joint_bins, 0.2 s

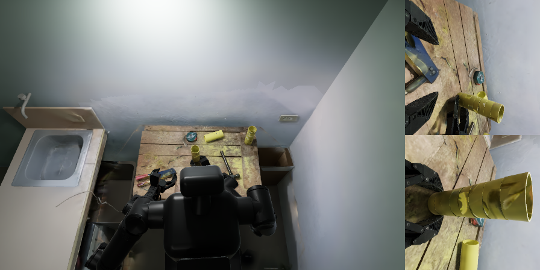R joints 4 -16 38 -103 -16 23 -16, 438 14 0, 80 37 -47, 42 -91 0, 51. L joints 43 36 -4 -133 23 17 8, 344 185 70, 83 -30 -47, -34 -94 0, 94. Camera -161 2 1396, 48 -2 -87, -5 -100 0

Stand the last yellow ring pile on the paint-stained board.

128 127 128 127 127 129 128 125 128 128 128 128 128 128 128 254
